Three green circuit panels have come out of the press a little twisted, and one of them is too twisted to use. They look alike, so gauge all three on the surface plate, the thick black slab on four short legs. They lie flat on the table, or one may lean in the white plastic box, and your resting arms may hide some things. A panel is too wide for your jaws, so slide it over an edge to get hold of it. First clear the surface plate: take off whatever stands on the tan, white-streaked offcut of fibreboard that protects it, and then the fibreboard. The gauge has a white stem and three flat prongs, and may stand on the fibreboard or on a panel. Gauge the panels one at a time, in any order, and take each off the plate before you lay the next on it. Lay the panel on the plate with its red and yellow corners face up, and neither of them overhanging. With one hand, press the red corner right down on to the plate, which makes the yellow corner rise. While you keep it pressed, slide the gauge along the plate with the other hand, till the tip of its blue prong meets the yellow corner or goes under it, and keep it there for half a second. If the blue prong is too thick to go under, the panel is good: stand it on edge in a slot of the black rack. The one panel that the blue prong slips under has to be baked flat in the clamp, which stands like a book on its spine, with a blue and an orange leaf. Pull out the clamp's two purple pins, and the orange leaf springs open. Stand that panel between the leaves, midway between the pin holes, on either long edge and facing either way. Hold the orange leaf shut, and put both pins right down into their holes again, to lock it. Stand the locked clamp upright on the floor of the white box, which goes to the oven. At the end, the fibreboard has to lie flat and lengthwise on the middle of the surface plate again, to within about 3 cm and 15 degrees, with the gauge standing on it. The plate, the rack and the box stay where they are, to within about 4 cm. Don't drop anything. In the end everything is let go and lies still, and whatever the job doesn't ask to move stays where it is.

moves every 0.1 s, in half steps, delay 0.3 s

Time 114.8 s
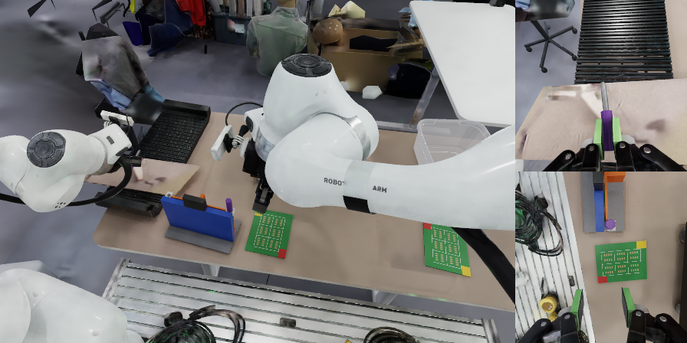C549 R500646356483598505527500596049e600564273 L407676413506579561599500489013e392567284

L563446447437476532490
L569440448434480529490
L566440451432490517490
L559446458436496508490
L546454465440500495490
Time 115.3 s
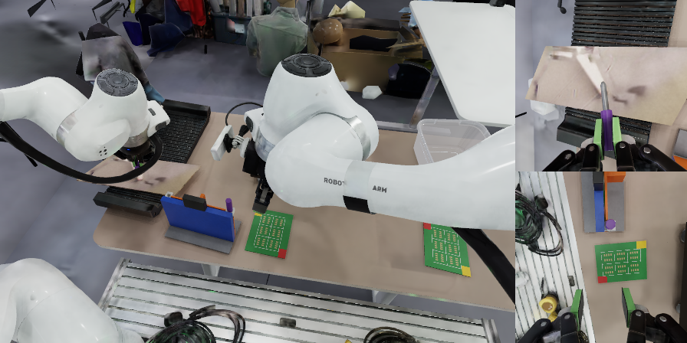C549 R500646356483598505527500596049e600564273 L418665402476595522597524501013e390568282

L546454463439504491490
L549456468440508485490
L547458469442508485490
L547460469444508482490
L543460467443508480490
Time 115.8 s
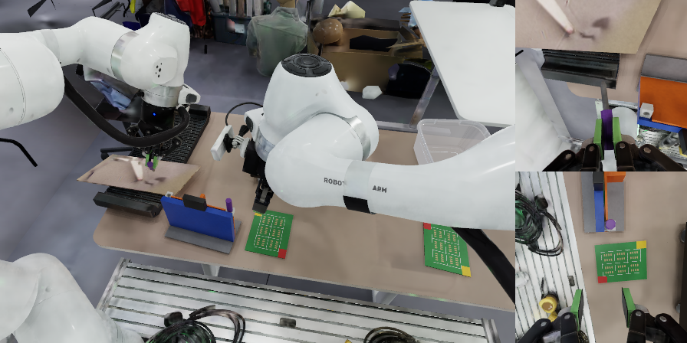C549 R500646356483598505527500596049e600564273 L432652389474591467596523486013e407564304

L529496468463506487490
L508534468480502494490
L499532476495500497490
L500510492
L503494506
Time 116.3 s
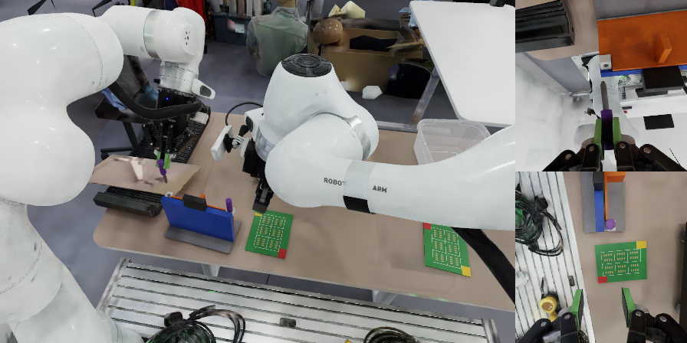C549 R500646356483598505527500596049e600564273 L442647380481571433596501474013e422568320

hold
hold
hold
hold
L500508500
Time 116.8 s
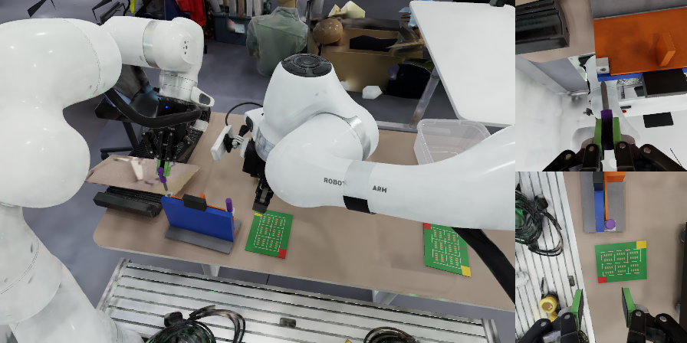C549 R500646356483598505527500596049e600564273 L442649378482571432597500474013e421567319

L500514500
L500514500
L500512502
L500512502
L500514500
L502514500
L502514500
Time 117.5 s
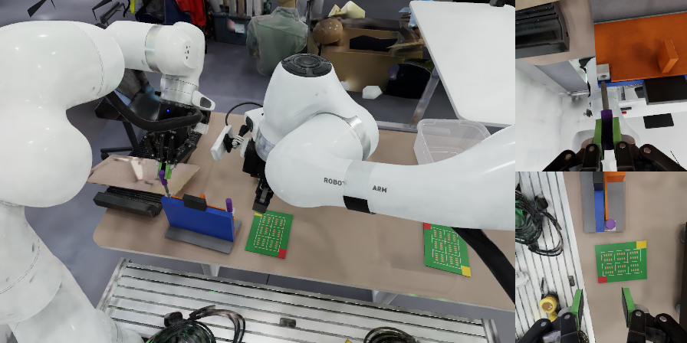C549 R500646356483598505527500596049e600564273 L442652378481571432597500474013e421567320

L500512500
L500514500
L500514502
L500514502
L500514502
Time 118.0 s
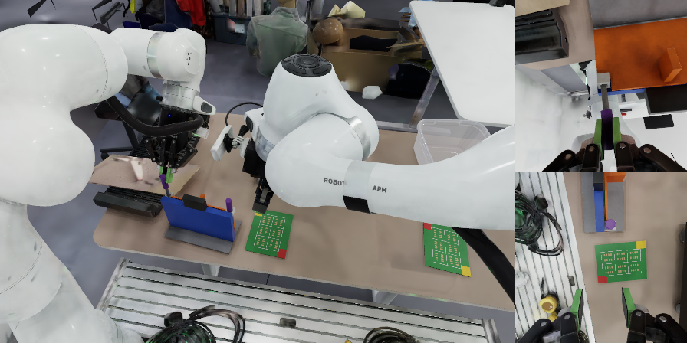C549 R500646356483598505527500596049e600564273 L442655378481571432597500474013e422568320

L500514502
L500514502
L500514502
L500514500
L500514500
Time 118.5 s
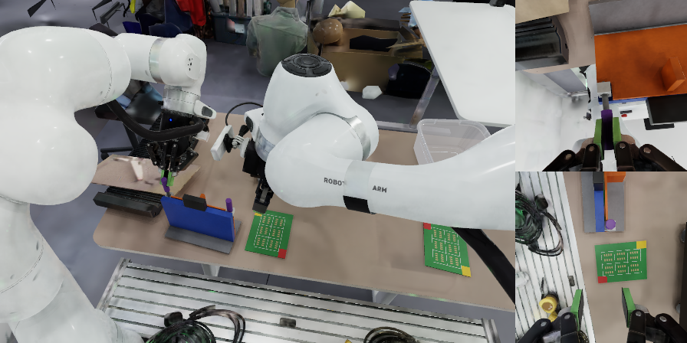C549 R500646356483598505527500596049e600564273 L442659378481571432597500474013e423568321

L500514500
L500514500
L500510500
L500508500
L500506500
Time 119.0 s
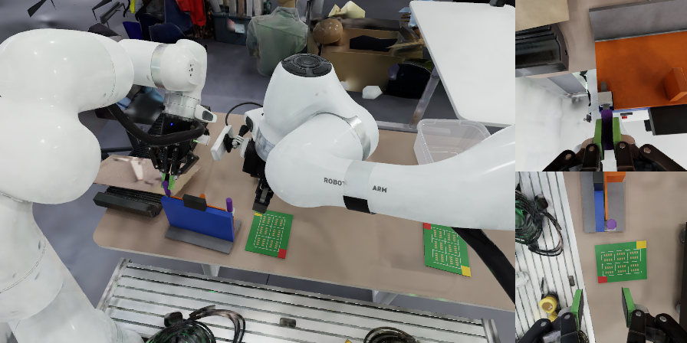C549 R500646356483598505527500596049e600564273 L442662378481571432597500474013e423568322

L500510500
L500512500
L500500500
hold
hold
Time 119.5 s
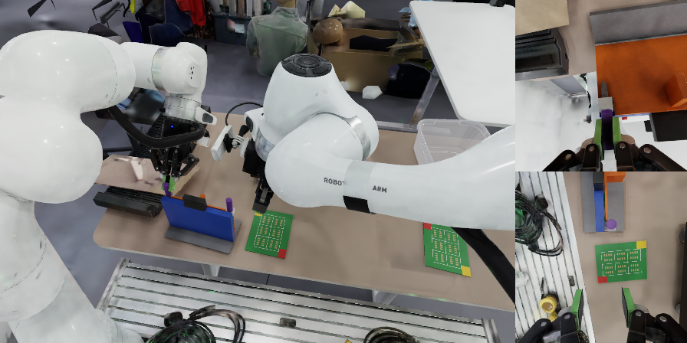C549 R500646356483598505527500596049e599564274 L442663378481571432597500474013e423568322

hold
R446506514 L500500500500500500518
R390510531 L500500500500500500518
R356516544 L500500500500500500518
R368514544 L500500500500500500510
R377502540 L504466522502502498500
R373502537 L506432542501504496500
R421506525 L485430550508518476500
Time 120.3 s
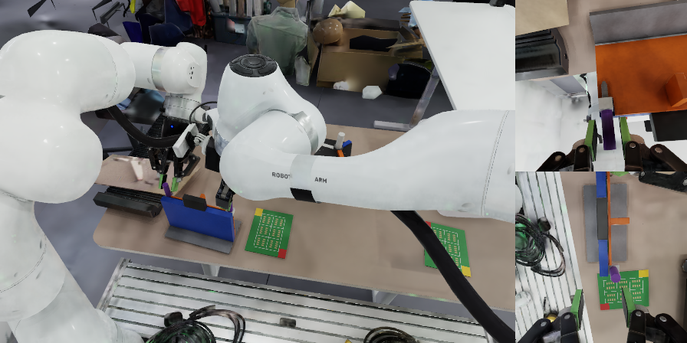C549 R479650362482598505527500596049e586571286 L442663378482571432597500474031e423568322

R478500514 L463458542514534459500
R515486501 L444484529519536452500
R507488497 L445482523519536452500
R498504498 L450486526517538452500
R498506502 L450488526517538452500
